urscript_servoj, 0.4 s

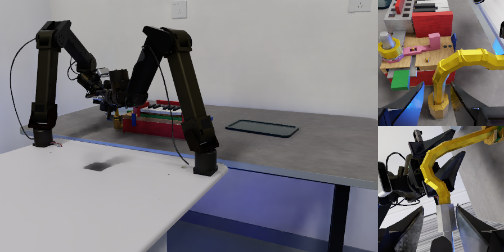R joints 74 111 54 50 15 106, 206 193 151, 53 83 -15, -32 3 -95, 37. L joints 10 105 69 -72 55 115, 288 209 104, -6 -85 -53, -100 7 -1, 30. Camera -817 -631 371, 88 40 -26, 41 -91 -1
servoj([1.2829, 1.9357, 0.9417, 0.8699, 0.2691, 1.8576]) # right
rq_move(144) # right
servoj([0.1817, 1.8382, 1.1990, -1.2563, 0.9651, 2.0004]) # left
rq_move(165) # left

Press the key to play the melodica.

servoj([1.2907, 1.9077, 0.9032, 0.8758, 0.2654, 1.8599]) # right
rq_move(142) # right
servoj([0.2076, 1.8435, 1.2314, -1.3187, 0.9669, 2.0405]) # left
